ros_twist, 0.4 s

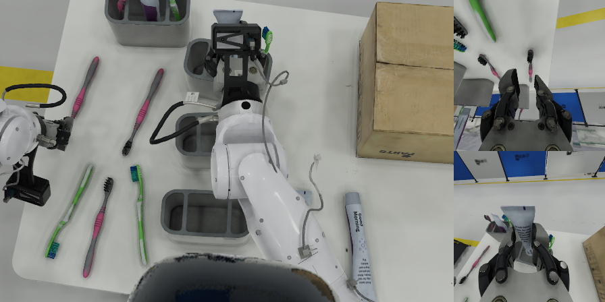R 619 43 262, 96 18 -21, 16 -98 -10, 29. L 484 334 70, 32 -12 -94, 21 98 -5, 29. Camera 143 -5 1283, 27 3 -96, 11 -99 0

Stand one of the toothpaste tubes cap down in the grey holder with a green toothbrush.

right_twist: {linear: {x: -0.001, y: 0.002, z: -0.005}, angular: {x: 0.00, y: 0.00, z: 0.00}}
right_gripper: {position: 0.000}
left_twist: {linear: {x: 0.000, y: 0.000, z: -0.001}, angular: {x: 0.00, y: 0.00, z: 0.00}}
left_gripper: {position: 0.029}
